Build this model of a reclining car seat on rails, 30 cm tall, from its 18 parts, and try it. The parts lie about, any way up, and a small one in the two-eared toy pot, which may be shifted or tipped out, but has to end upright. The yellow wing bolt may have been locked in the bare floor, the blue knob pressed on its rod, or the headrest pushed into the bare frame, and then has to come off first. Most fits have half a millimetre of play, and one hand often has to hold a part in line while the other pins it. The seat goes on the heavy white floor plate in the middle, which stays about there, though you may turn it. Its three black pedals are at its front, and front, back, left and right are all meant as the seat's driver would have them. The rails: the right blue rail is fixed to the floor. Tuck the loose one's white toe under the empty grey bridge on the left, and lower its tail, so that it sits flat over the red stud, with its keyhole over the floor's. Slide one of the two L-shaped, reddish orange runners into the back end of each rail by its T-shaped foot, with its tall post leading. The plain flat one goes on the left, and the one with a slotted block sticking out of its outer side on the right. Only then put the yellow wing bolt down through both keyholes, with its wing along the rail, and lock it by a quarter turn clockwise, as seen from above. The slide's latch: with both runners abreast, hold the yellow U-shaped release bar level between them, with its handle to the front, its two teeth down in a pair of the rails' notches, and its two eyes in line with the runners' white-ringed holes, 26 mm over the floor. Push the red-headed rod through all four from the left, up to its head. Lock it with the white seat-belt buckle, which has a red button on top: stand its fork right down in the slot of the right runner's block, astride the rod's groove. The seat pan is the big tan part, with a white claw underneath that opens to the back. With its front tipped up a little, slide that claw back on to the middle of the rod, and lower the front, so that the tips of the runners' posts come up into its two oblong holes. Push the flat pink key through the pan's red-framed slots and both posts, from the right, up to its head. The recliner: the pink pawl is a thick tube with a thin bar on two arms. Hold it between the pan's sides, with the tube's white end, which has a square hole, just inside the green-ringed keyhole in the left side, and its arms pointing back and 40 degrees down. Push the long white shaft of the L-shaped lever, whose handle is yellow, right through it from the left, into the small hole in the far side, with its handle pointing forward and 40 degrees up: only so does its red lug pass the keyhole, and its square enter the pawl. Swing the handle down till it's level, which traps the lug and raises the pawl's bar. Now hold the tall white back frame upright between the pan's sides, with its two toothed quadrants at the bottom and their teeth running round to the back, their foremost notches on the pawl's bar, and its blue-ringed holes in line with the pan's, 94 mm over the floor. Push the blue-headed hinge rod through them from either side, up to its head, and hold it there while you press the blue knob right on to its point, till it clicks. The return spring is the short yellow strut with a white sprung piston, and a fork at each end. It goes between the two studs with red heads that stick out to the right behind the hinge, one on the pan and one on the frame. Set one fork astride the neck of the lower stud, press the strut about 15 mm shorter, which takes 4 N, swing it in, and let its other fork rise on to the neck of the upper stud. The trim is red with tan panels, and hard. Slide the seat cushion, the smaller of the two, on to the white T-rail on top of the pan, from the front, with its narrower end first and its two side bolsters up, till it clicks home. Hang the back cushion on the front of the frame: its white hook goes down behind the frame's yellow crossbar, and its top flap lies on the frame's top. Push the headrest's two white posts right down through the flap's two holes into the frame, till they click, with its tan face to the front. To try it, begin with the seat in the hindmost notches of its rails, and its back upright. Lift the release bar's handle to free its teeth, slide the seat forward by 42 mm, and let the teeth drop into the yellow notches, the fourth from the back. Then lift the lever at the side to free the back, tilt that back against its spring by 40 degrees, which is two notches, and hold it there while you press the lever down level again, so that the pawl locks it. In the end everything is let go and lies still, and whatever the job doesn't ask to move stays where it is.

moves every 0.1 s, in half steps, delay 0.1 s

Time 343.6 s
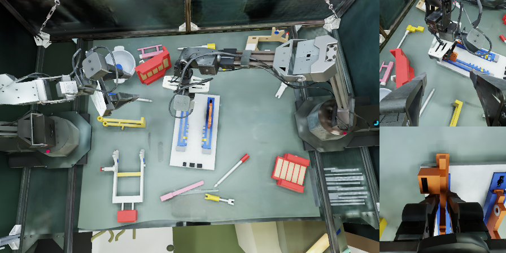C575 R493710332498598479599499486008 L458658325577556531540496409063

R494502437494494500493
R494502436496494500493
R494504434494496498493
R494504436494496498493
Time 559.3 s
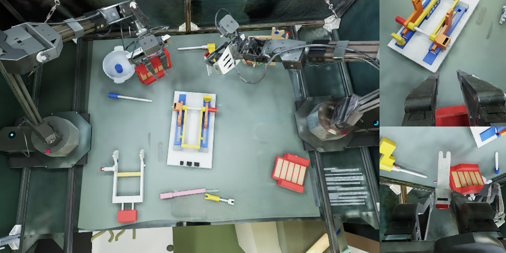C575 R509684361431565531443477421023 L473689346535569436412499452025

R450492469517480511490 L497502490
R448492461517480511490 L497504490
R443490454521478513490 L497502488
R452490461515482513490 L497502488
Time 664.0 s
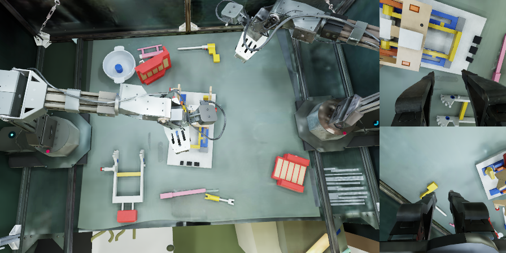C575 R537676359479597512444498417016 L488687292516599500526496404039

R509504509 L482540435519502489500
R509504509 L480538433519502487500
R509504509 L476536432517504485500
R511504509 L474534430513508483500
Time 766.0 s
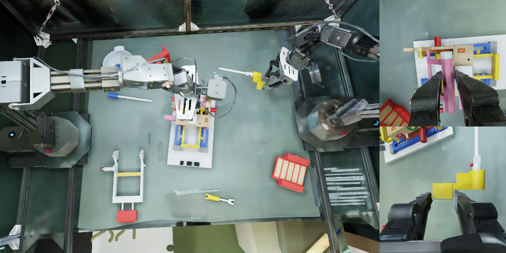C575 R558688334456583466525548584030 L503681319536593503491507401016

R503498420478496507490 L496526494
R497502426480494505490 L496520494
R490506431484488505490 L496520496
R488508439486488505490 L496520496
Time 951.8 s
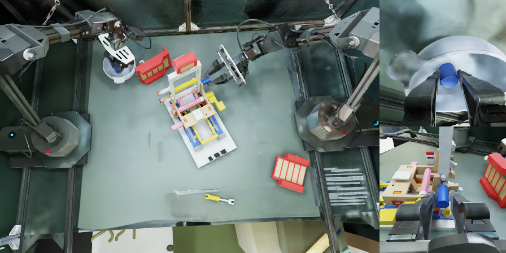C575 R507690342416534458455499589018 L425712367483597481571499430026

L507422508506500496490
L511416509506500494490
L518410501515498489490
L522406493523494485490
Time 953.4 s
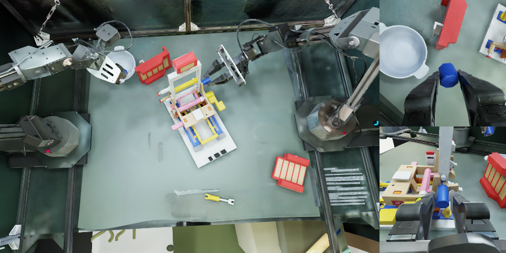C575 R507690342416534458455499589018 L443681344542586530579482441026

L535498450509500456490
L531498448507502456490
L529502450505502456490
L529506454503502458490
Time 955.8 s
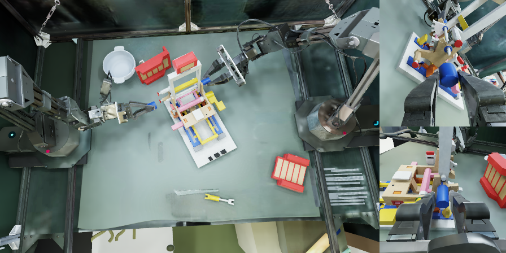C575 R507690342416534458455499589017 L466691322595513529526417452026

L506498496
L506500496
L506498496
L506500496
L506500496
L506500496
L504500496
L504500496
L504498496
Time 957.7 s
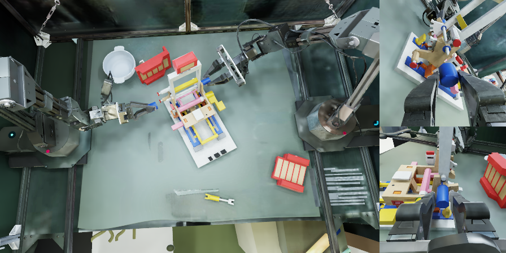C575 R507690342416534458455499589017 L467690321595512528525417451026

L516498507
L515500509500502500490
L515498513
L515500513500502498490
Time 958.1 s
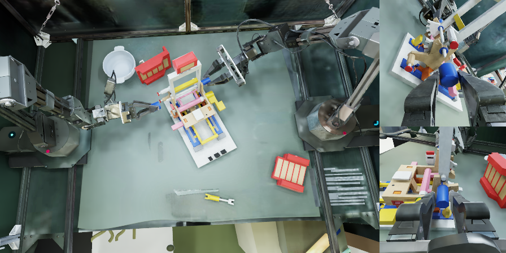C575 R507690342416534458455499589017 L470690322596511526524417450026

L511500511
L509500509
L509500509
L509502511
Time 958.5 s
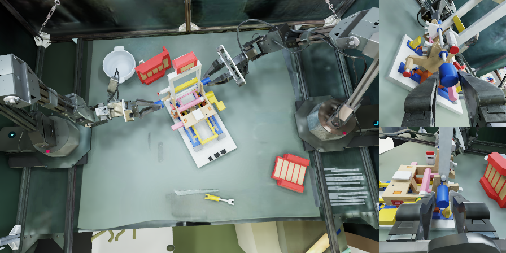C575 R507690342416534458455499589017 L472689322596510525522417449026

L511502513
L509502513
L507502510
L503502508
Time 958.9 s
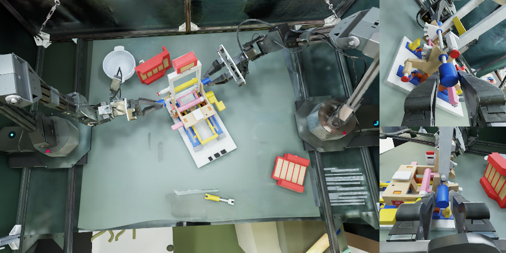C575 R507690342416534458455499589017 L474689323596510525522417449026

L501502508
L500502508
L500502506
L498502506
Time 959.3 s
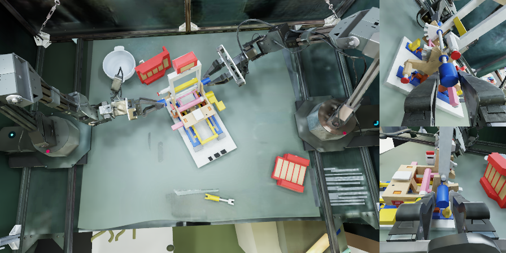C575 R507690342416534458455499589017 L474690324596511525523417449026

L498500506
L498500506
L500500506
L500500506
L500500504
L500500506
L500500506
L500500506
L498500506
L500500506
L500500504
L498500506
L498500504
L500500506
L498500508
L497500510
L497500512
L497500510
L500500506
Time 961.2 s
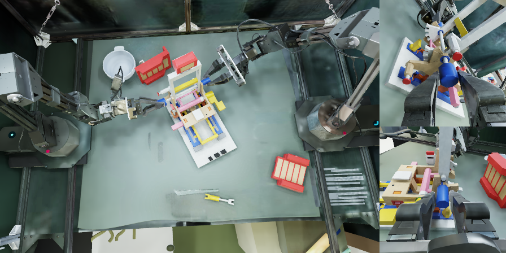C575 R507690342416534458455499589017 L474690324596511525523417448026

L500500506
L500500504
L498500504
L500500504
L500500506
L500500506
L500500506
L500500504
L500500506
L500500506
L500498506
L498500506
L498500506
L502500506
R498500500 L503500508
L505500510
L507500510
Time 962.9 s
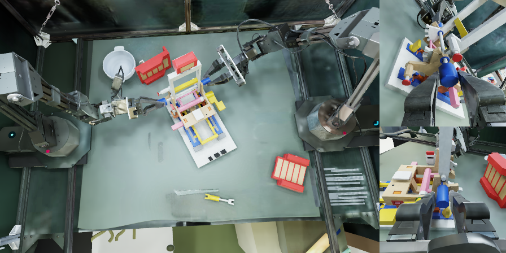C575 R507690342416534458455499589017 L475690325596510525522417448026

L507500510
L505502510
L505502510
L507500510
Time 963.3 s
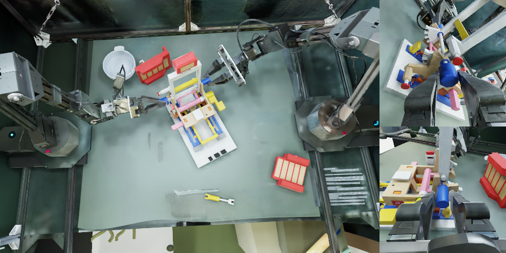C575 R507690342416534458455499589017 L476690325596510525523417448026

L507500510
L507500510
L507500510
L507498510
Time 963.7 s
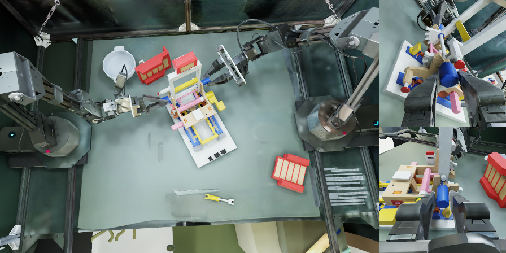C575 R507690342416534458455499589017 L477690326596511525523417448026

L505498508
L503500508
L501500508
L501498508
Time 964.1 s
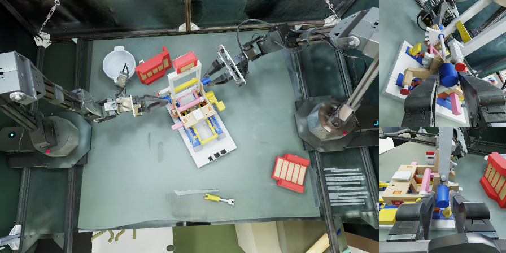C575 R507690343416534458455499589017 L478690326596511525523417449026

L501498508
L500500508
L500500508
L500498506
L500498506
L500498506
L500500506
L500500506
L500500506
L500500506
L500498506
L502498506
R496500498 L503498508
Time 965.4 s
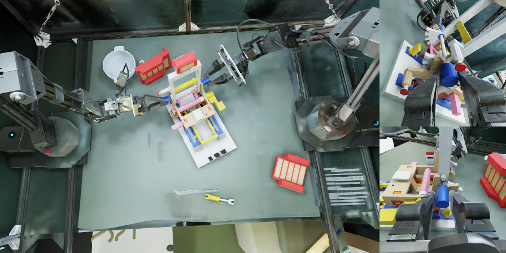C575 R507690343416534458455499589017 L478690326596511525523417449026

R494500498 L505498508
R494498496 L505498508
R494500496 L507498508
R494500496 L509496511
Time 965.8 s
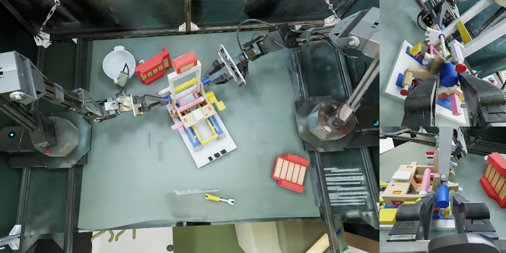C575 R507690343416534458455499589017 L478690327596511525523417449026

R494500496 L507498508
R494500496 L507496510
R494500496 L507496510
R494498498 L507498508
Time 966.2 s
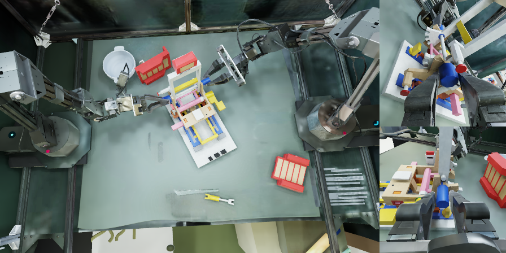C575 R507690343416534458455499589017 L478690327596511525523417449026

R494500496 L507498508
R494500496 L507496508
R494500496 L507498508
R494498496 L507496508
R494500496 L507496508
R494500496 L507496508
R494500496 L507496508
R494500496 L507498508
R494500496 L507496510
R494500496 L507496508
R494500496 L507496510
R494500496 L507496510
R494500496 L507496508
R494498496 L507498508
R494500494 L507496508
R498500496 L504498506
R500500498 L502496506
R502500500 L500498506
R504498502 L496498504
R506500502 L494496502
R508500504 L492496501
R508500504 L492498500
R508500502 L492498501
R508500502 L492498501
R508500504 L492498501
R508500504 L492498501
R508500504 L492498501
R508500504 L492498501
R508500504 L492498500
R508500502 L492498501
R508500504 L494500502
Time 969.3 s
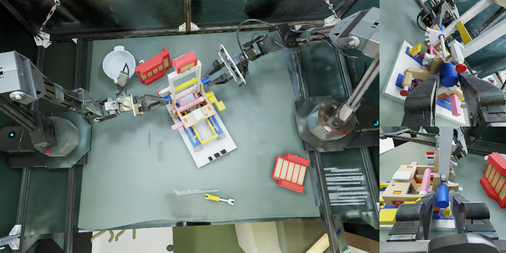C575 R507690343416534458455499589017 L478690327596511525523417449026

R506500504 L494498502
R504500504 L496500502
R504500504 L496500502
R504500502 L496500502
R504500502 L496500502
R504500504 L496500504
R504500502 L498498504
R504500504 L498498502
R504500502
L496500504
R504500502 L496500502
R504498504 L498500502
L498500502
R504500502 L496500504
R504500502 L496500502
R502500502 L500500504
R498502500 L502500504
R496500500 L504500506
R492500498 L505500508
R490500495 L509498511
R486500495 L511498511
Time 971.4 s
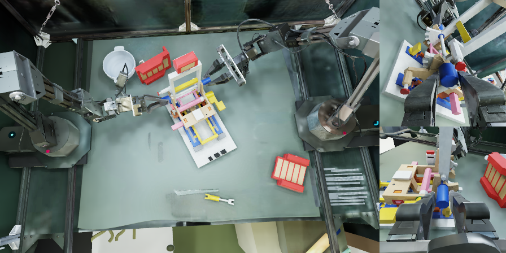C575 R508690343416534458455499589017 L478690327596511525523417449026

R485498491 L511498509
R483500491 L511498511
R483500491 L513498511
R485500491 L517498511
R485500491 L515496513
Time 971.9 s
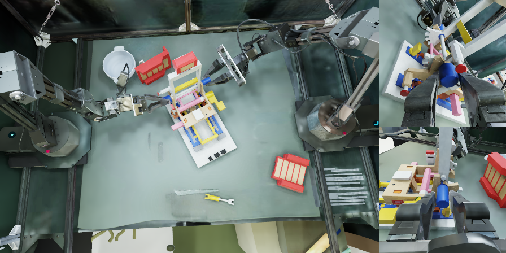C575 R507690343416534458455499589017 L479690327596511525523417449026

R485500489 L515494513
R485500491 L515496511
R483498489 L515496513
R483498489 L515496511
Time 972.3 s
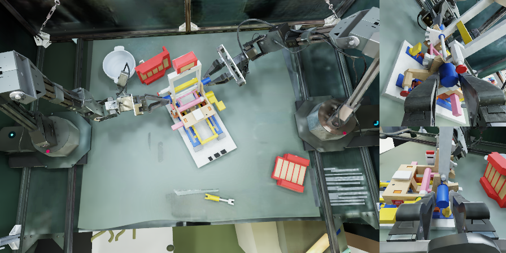C575 R507690343416534458455499589017 L479690327596511525523417449026

R485500491 L515496513
R485500491 L515496511
R483498489 L515496513
R483498489 L515496511
R485498491 L515496513
R483498489 L515496513
R485500491 L513496511
R485500491 L515496513
R483498489 L513496513
R483498489 L513496511
R485500491 L515496513
R485498491 L515496513
R486498493 L511496511
R490500493 L509496509
R494500494 L505496508
R496500496 L504498506
R498498498 L502496504
R500498500 L498496504
L500496504
L500498504
L500496504
L500496504
L500496504
L498498504
L498498504
L500496504
L498498504
hold
L500496504
hold
L498498504
L498498504
L500498504
R502500500 L498498504
L498498502
R504500502 L496498502
R504500500 L496498502
R504500502 L494498504
R504500500 L496498502
R504500502 L496498502
R504500502 L496498504
R504500502 L496500502
R504500502 L496498504
R504500502 L496498502
R504500500 L498498504
R504500502 L498496504
R504500502 L496500502
R504500502 L498498504
R504500500 L498498504
L498498504
R504500502 L496500502
R504500502 L498498504
R506500502 L496498502
R508500502 L494500502
R510500505 L492498501
R510500507 L492498500
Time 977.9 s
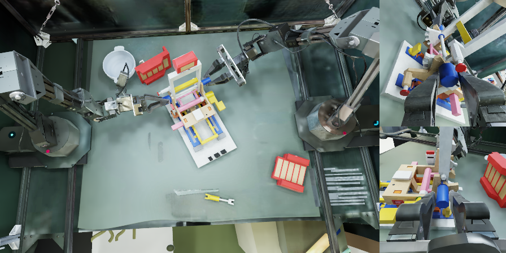C575 R508690343416534458455499589017 L478690327596511525523417449026

R508498504 L492498501
R506500504 L496498502
R506500504 L496498502
R506500504 L496500502
R506500504 L496498504
R506500504 L496500502
R506500502 L496498502
R506500502
R504498502
R504500500 L496500504
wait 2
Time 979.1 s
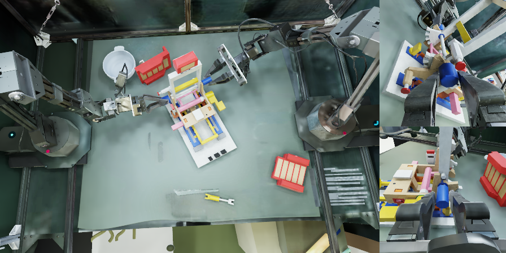C575 R508690343416534458455499589017 L477690327596511525523417449026

hold
R500500500 L500498502
R496498500 L502500504
R494500498 L504498504
R494500498 L506500504
R492500496 L508500504
R490500497 L509498509
R486500495 L511500509
R487500491 L511498509
R485498491 L511498509
R483500489 L513498509
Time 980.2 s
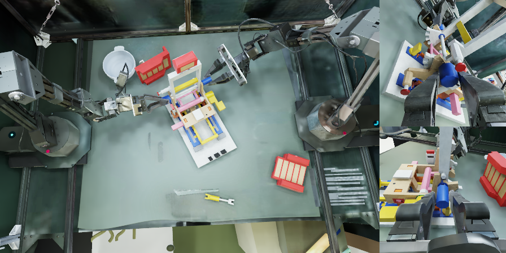C575 R508690343416534458455499589017 L478690327596511525523417449026

R483500489 L511498511
R483500489 L511498509
R485498489 L509498509
R485500491 L509498509
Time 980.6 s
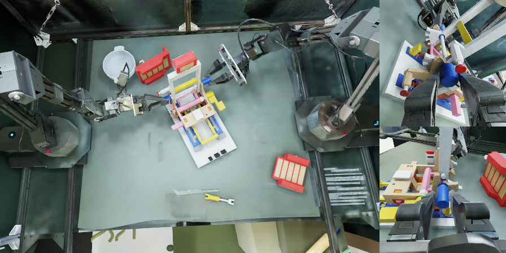C575 R508690343416534458455499589017 L478690327596511525523417449026

R489500491 L508498506
R488500493 L504500506
R492500494 L504496506
R494500496 L502496504
R494500496 L500498504
R492500496 L502498504
R492500496 L500498504
R492502496 L500498504
R494500498 L500498504
R492502496 L502498504
R494502498 L502498504
R492500496 L500498504
R492502496 L500498504
R492500496 L500498504
R492500496 L500498504
R494502498 L502498504
R492500496 L502498504
R492502496 L502496504
R494502498 L500498504
R492502496 L498498502
R492500496 L498496502
R492500496 L494498500
R490500495 L492496500
R490500495 L494498500
R490500495
R488498495 L502496504
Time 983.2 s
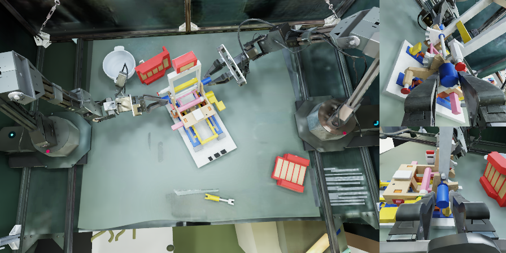C575 R508690343416534458455499589017 L477690326596511525523417449026

R488500493 L504498506
R488500493 L506496506
R488500493 L508496506
R488500493 L509498509
R486500493 L513496509
R487500491 L513496511
R489500491 L513496511
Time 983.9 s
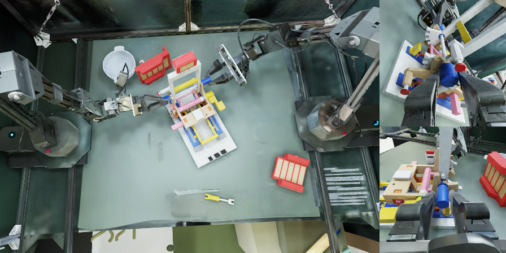C575 R508690343416534458455499589017 L478690327596512525523417449026

R488500493 L511496511
R488498493 L511496509
R488498493 L509496509
R488500493 L509496509
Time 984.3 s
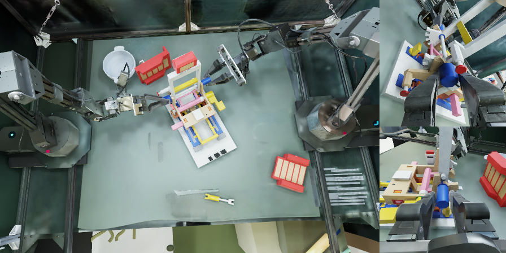C575 R508690343416534458455499589017 L479690327596512525523417449026

R488500493 L507498508
R488500493 L509496509
R488500493 L509496509
R488500493 L509496509
R488500493 L507498508
R489500491 L507498508
R491502491 L507496508
R488498493 L507498508
R488498493 L507496508
R488500493 L509496509
R488500493 L509496509
R488498493 L509494509
R488498493 L509496509
R488498493 L507496508
R488498493 L507496508
R488498493 L509496509
R488496493 L509496511
R489496491 L509496511
R486492493 L509494513
R486494493 L509494513
R487494491 L509494513
R486494493 L509494513
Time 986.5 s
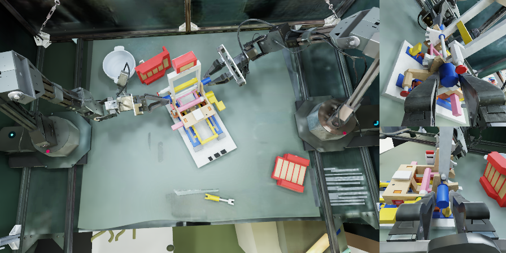C575 R508690343416534458455499589017 L479690327596512524523417449026

R487494491 L509494513
R487494491 L509494511
R487494491 L509494511
R487496491 L509494511
R487494491 L509494511
R486496493 L511494511
R487496491 L509494513
R487494491 L509492513
R487496491 L509494511
R487494491 L509494511
R487494491 L509494511
R487494491 L509494513
R487494491 L509494511
R486494493 L511494511
R487496491 L509494513
R487496491 L509494511
R487496489 L511494511
R487496489 L511494513
R485496491 L511494511
R485500487 L513496513
R485500487 L513496515
R485500489 L513496513
R483500489 L513496513
R483500489 L513496513
R481502489 L515496513
R481502491 L515496513
R481500491 L515494513
R483500489 L515494513
R483498489 L515496513
R483498487 L515494513
R483498489 L515494513
R483498489 L515496513
R483496489 L515496513
R483496489 L515494513
R483496489 L515496513
R483498489 L515494513
R483496489 L515494513
R483498489 L515496513
R483498489 L515494513
R483498489 L513496513
R483496489 L513496513
R483498489 L515494513
R483498489 L515494515
R483496489 L513494513
R483496491 L513496513
R483496489 L515494513
R483496489 L515494513
R487498491 L511496511
R490498493 L507498508
R494500498 L504498506
R498500500 L502498504
L502500504
L502500506
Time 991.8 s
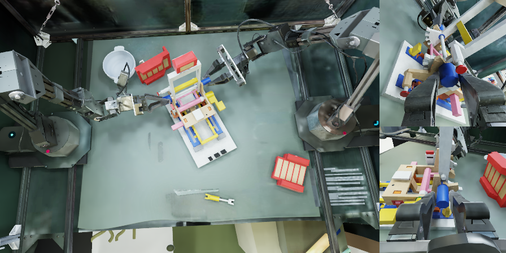C575 R507690343416534458455499589017 L479690327596511525523417449026

L502500504
L502500504
L502500506
L502500504
L502500504
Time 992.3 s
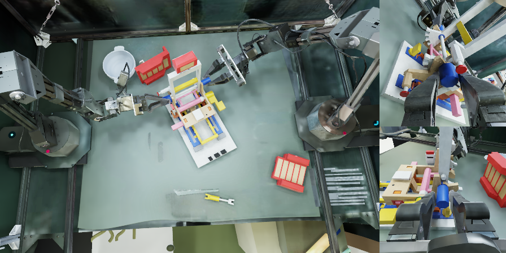C575 R507690343416534458455499589017 L479690327596511525523417449026

L502500506
L502500506
L502500506
L502500506
L502500504
L502500504
L502498506
L502500504
R498500500502500500515 L502500504500498500514
R498500502502500500515 L502500504500498500509
R498500500500500500512 L502500506500498500506
R498494508
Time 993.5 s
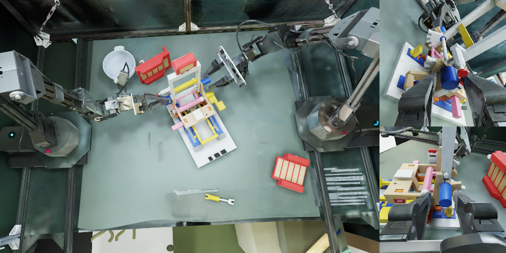C575 R507691341417535456453499588031 L478690328596511526524417450034

R497492512 L504500498
R497492510 L504500496
R497492510 L504500496
R497490510 L504500494
R497492512 L504500494
R497490510 L504500494
R497490510 L504500496
R497492512 L504500494
R497490510 L504502496
R497490512 L504500496
R497490512 L504500494
R497490512 L504500494
R497490510 L504498494
R497490510 L504500496
R497490510 L504500494
R497490512 L504502494
R497490510 L504500494
R497490510 L504502496
R503484518 L502500494
R510478525 L503500490
R530468534 L499498488
R545456543 L493500482
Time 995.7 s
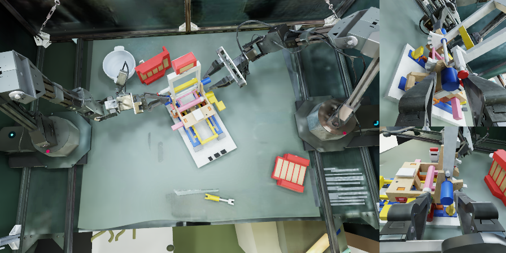C575 R509691342418535455452500588031 L478689329595511528524417450034

R544440533504502502500 L483500477
R539436514506498502500 L476498472
R524448475510486503500 L470496468
R511464449516478503500 L466498466504506502500
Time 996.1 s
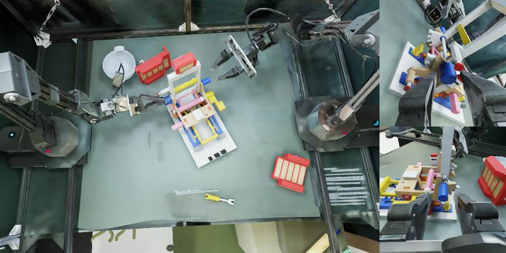C575 R516682345419536454449496586031 L474689326595511528524417450034

R506480428518470503508 L481498459514512505500
R505490416520466505508 L495500454521516509500
R511496417522464507505 L509502446529520514500
R515498419522464507500 L516504443533522516500
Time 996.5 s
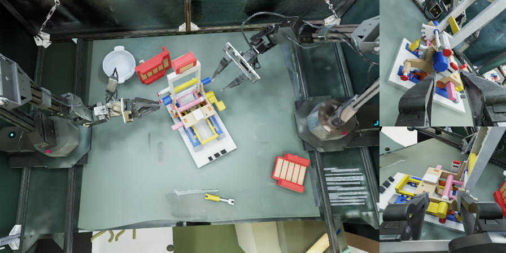C575 R517681331429541443433485572038 L472687320597511523523424439034

R517498421522464507500 L520504441533524514500
R519496423522464507500 L522500443535526512500
R523498425519464509500 L526494443535526510500
R527498428519464509500 L524492441535526510500
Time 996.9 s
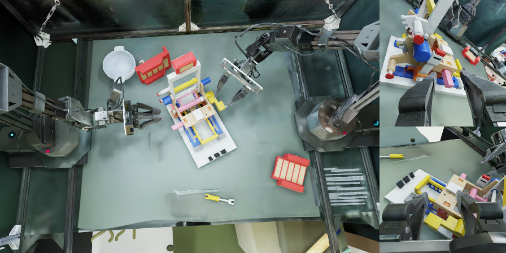C575 R520682317442546433419473552039 L474688312598516513520442421034

R528500430519464509500 L524490437538526508500
R530500432519464511500 L522490439538526506500
R532500434517462511500 L520490439536528506500
R534500436517462511500 L520490441536526506500
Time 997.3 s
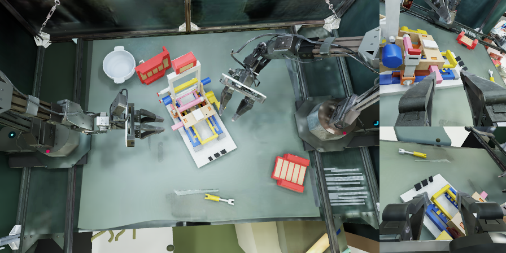C575 R525683305456551426411463527039 L476687303598520503510463408034

R536502440517462511500 L518488439536526504500
R538502442517462513500 L516486435536528502500
R540502444515464513500 L514484437536528502500
R541502448515464513500 L514486439536528502500
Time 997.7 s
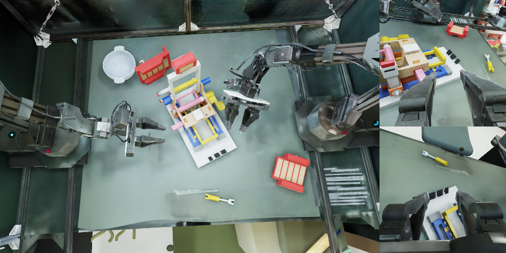C575 R532684294471557423410456501039 L477685294597523494497486401034

R541502450515462513500 L522490437534528504500
R543502453515462515500 L528494438534526506500
R545504457513462515500 L534498436536526508500
R543502459513462515500 L536498436535526510500
